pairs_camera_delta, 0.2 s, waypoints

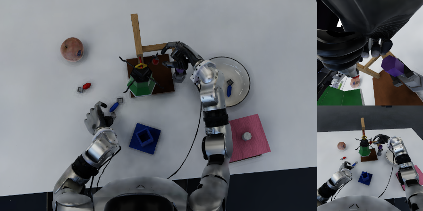R 16 -139 857, -86 20 46, 5 95 -32, 26, tips -12 -77 136, -12 -116 135, 0 -77 86, 15 -79 83, 27 -83 74. L -162 17 958, 42 -28 86, -77 -62 18, 28, tips 0 76 133, -3 117 132, 6 81 80, 21 84 75, 35 84 71. Camera 956, 0 -26 -97

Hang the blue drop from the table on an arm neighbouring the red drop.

R: rotation rx=-0.1 ry=+0.0 rz=+0.0 grip=+5 thumb thumb_x=+0 thumb_y=+0 thumb_z=+0 index index_x=+0 index_y=+1 index_z=+0 | L: position x=+6 y=-7 z=+14 rotation rx=-0.3 ry=-0.4 rz=+0.1 grip=+4 thumb thumb_x=+0 thumb_y=+1 thumb_z=+0 index index_x=+0 index_y=-1 index_z=+0 middle middle_x=+0 middle_y=+0 middle_z=+0 ring ring_x=+0 ring_y=+0 ring_z=+0
